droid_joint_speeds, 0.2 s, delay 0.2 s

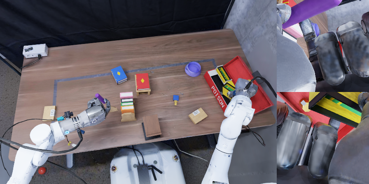R joints -64 10 18 -136 -115 -11 63, 446 -472 184, 11 -19 -98, -43 88 -21, 28, tips -52 -146 239, -49 -184 239, -25 -147 137, -3 -149 134, 15 -155 126. L joints 77 67 -7 -117 115 -11 46, 487 184 230, 93 -20 -30, -9 -94 34, 14, tips -67 156 224, -70 181 226, -35 153 129, -16 156 127, 5 164 120. Camera 117 77 1038, 43 -8 -90, -18 -98 0

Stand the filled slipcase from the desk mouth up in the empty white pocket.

[-0.09, -0.09, 0.24, -0.07, 0.43, -0.30, -0.04, 1.00, 0.000, 0.000, 0.000, 0.000, 0.000, 0.000, 0.000, 0.000, 0.000, 0.000, 0.000, 0.000, 0.000, 0.000, 0.000, 0.00, 0.00, 0.00, 0.00, 0.00, 0.00, 0.00, 1.00, 0.000, 0.000, 0.000, 0.000, 0.000, 0.000, 0.000, 0.000, 0.000, 0.000, 0.000, 0.000, 0.000, 0.000, 0.000]
